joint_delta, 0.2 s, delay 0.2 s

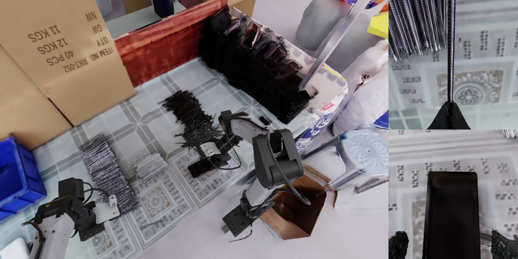R joints -19 93 52 -60 -39 -107, 243 -246 58, 7 64 -77, 99 -11 0, 72. L joints -14 93 67 -65 0 81, 270 206 80, -1 1 -100, -99 11 1, 3. Camera 9 -16 861, 42 -30 -86, -57 -82 0

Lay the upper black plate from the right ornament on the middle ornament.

R512514467560492528501 L500500500500500500497
